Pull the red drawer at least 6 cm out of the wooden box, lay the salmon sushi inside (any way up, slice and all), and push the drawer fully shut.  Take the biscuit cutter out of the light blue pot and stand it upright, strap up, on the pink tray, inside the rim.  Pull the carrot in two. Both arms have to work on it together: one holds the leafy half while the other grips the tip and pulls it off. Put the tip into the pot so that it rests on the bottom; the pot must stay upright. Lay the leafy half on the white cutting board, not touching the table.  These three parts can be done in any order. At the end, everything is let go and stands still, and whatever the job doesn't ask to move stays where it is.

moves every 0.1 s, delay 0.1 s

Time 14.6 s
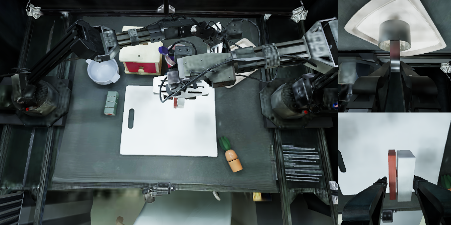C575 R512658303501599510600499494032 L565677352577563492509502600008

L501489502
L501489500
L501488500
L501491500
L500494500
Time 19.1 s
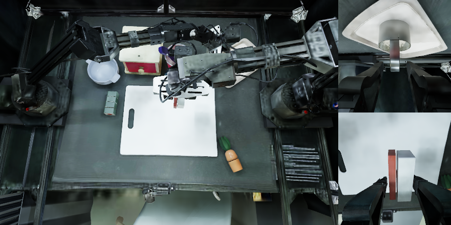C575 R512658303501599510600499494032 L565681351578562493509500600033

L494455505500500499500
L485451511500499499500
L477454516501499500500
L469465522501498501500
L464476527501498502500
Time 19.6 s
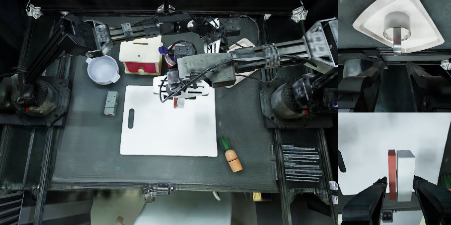C575 R512658303501599510600499494032 L560672352575566491510501599033

L462478527501498503500
L462479525500498503500
L462480524500498503500
L463481523500498502500
L461482522500498503500
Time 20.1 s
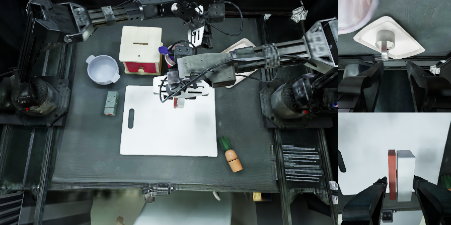C575 R512658303501599510600499494032 L544669361570571493509501600033

L461482520500497503500
L460484515500494504500
L459484511500492504500
L459485506500491504500
L458486504500490505500
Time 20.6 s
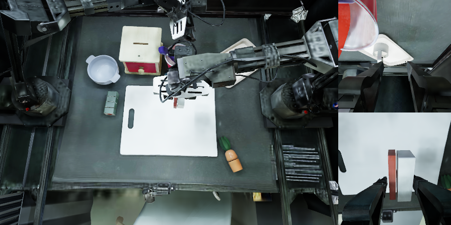C575 R512658303501599510600499494032 L527665366565576497503502600033

L457486504500489505500
L457488505500489505500
L457489505500489505500
L456491506500489505500
L456491505500489506500
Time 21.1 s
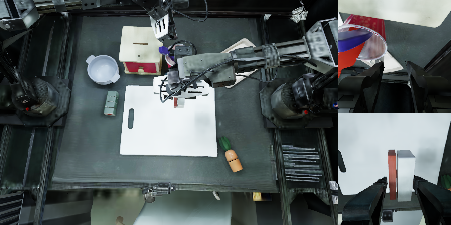C575 R512658303501599510600499494032 L509662365557582505488503599033

L456493504500489506500
L456493503500489506500
L456495503500489507500
L460495498499487505500
L463497494499485503500
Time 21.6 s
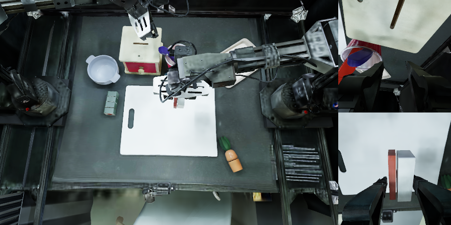C575 R512658303501599510600499494032 L492659365549586513472502596033

L471501483498483500500
L478504474499482497500
L483506466499482495500
L484505464499481495500
L484506465499481495500
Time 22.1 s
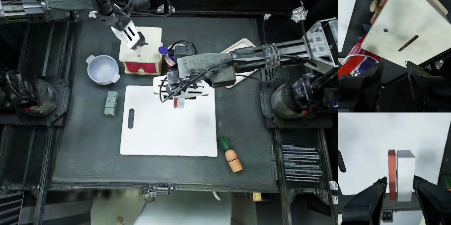C575 R512658303501599510600499494032 L480659355546586523444508583033

L484507466499481495500
L484508467500482496500
L483508467500482496500
L486511472502482497500
L490513478504481496500
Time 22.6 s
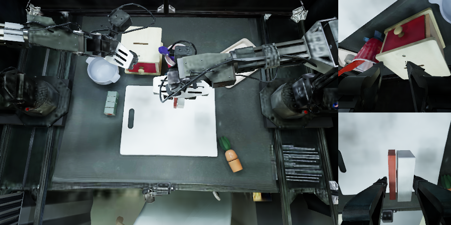C575 R512658303501599510600499494032 L473660338545582534422518559033

L496518488506482496506
L502522496508482495506
L504527502510482496507
L506528502511482497505
L506528502511482497507
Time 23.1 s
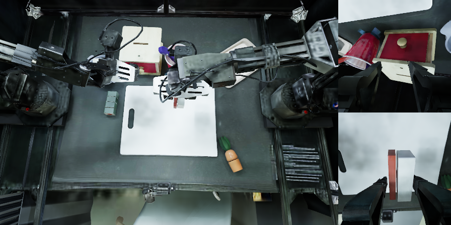C575 R512657303501599510600499494032 L474667333541575552409527533041

L507526503511482496505
L508524503510482496506
L508523503510483496500
L505517504507489498500
L503515505506494500500
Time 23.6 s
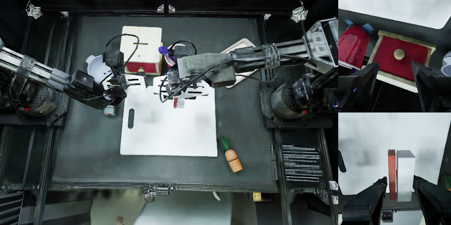C575 R512657303501599510600499494032 L476677332530565570406533509050

L502515506504496500500
L501515506504497501500
L501514506504497501500
L501512506504497501500
L501511506503499501500
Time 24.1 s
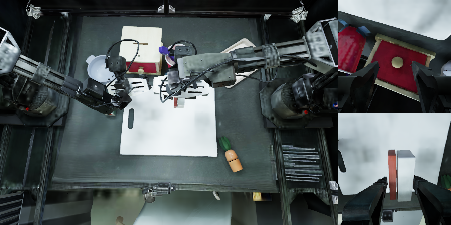C575 R512657303501599510600499494032 L477682333527563573406535504050

L500511507503499502500
L499511507503500502500
L498510507502499502500
L498507508
L497506508502499502500
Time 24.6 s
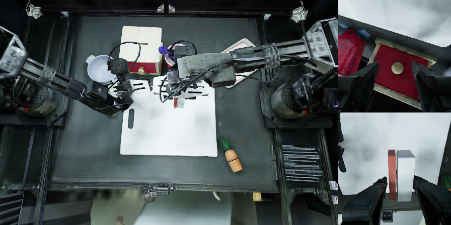C575 R512657303501599510600499494032 L478684333528562573407536505050

L497505508503499502500
L496505507503499502500
L496505507503499502500
L496505506503499502500
L496503506502498502500
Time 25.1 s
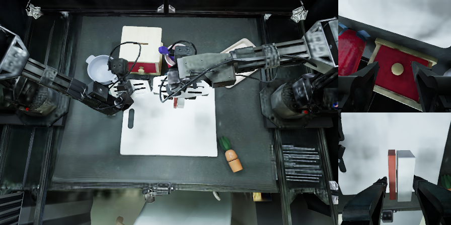C575 R512657303501599510600499494032 L478685334528562574407536505050

L498502505
L498501502
L499501501
hold
hold
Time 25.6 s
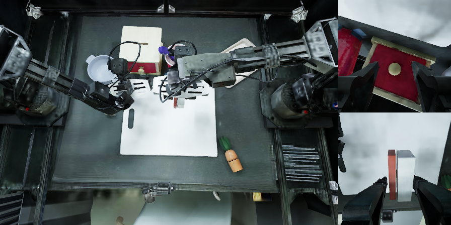C575 R512657303501599510600499494032 L477686335526561575406534504050

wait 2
L500500503
L500501507
L501501510
L501501511
L500501510
L500501509
L500500505
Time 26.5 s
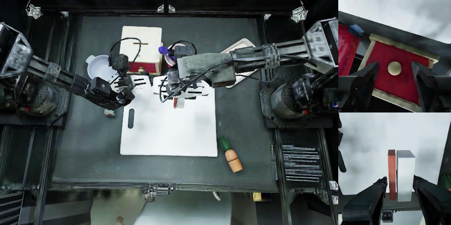C575 R512657303501599510600499494032 L478686339525561575406535504050

L501500505
L500500506
L500499507
L500500504
hold
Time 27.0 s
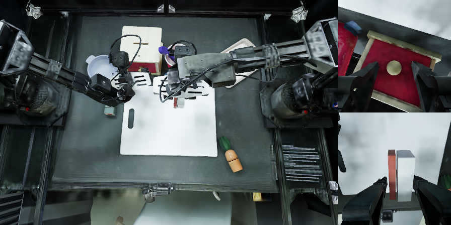C575 R512657303501599510600499494032 L478686342525561575406535503050

hold
hold
L500499500500502500460
L500499500500501500460
L501498500500501500464
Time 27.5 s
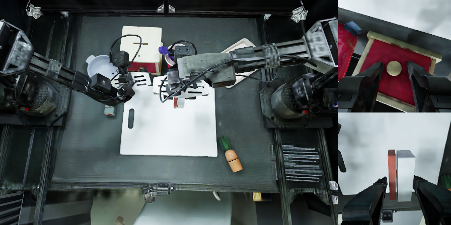C575 R512657303501599510600499494032 L478686342526561575406534505028

L500498500499500500482
L500499500499500500482
L500499500500500500482
R499500501 L500499496
R498500501 L499499492
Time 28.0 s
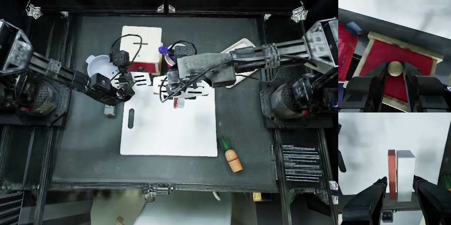C575 R512657303501599510600499494032 L478686342526561575406534505019

R492500507500500502490 L500498482
R486500511500500504490 L499499473
R479502520500501506490 L500498467
R474503526501501507490 L500499463
R470504530501501508490 L500500463
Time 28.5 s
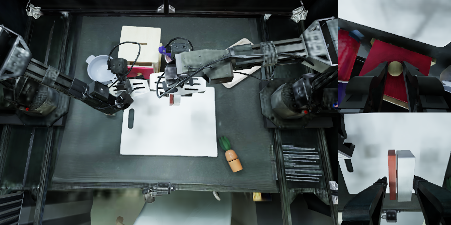C575 R507657306496599510600504495032 L476686334525562575406533504019

R469502530501501508490 L500500462
R469502530501501508490 L501501464
R469503529501500508490 L501500466
R468503528501500507490 L501501474
R467504526501501505490 L501500479
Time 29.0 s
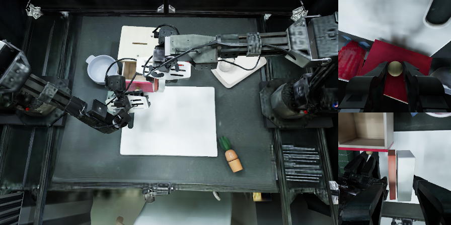C575 R495658318484598512599516494032 L476686320525562575406533504019

R468506524500501503490 L502500487
R472507520 L503501492
R478506516 L503501495
R481504513 L502501496
R484504512 L502500496
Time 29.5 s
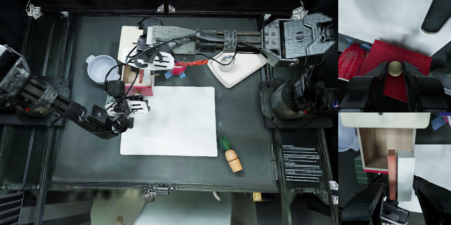C575 R483660326481597512598520494032 L475686317525561575406533504019

R486502511 L503501496
R489503510 L502500496
R491503509 L502500497
R493501508 L502499497
R493500507 L502499498
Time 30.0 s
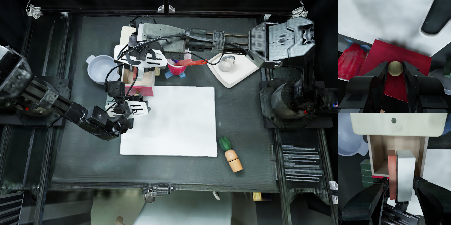C575 R478661329481598512598519494032 L476686316525561575406533504019

R492501508 L502499498
R492501508
R494500508 L501500498
R497499506 L501499499
R498499505
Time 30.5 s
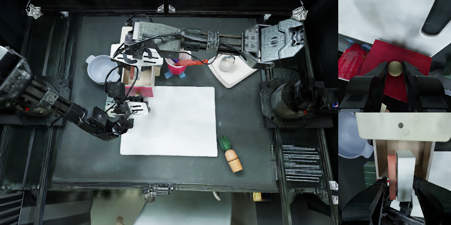C575 R476662330482598512598519494032 L476686316525561575406534504019

R499499504
R499499504
R499499505
R499500504
hold
hold
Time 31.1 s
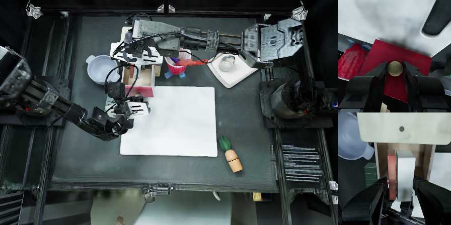C575 R476662331481598512598520494032 L476686316525561575406534504019

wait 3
R499502499
R499504498501500498490
R499511496500500497490
R498515495500500496490
R498522495500500495490
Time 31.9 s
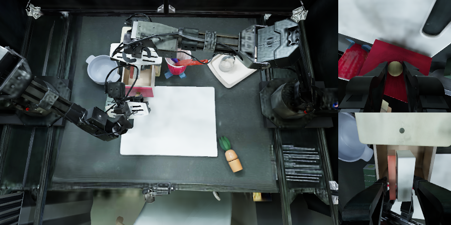C575 R475664332483598512598518494032 L476686316525561575406534504019

R500527495500500494490
R500529495500500494490
R500530494500500494490
R500529496500500495490
R500526495501500495490
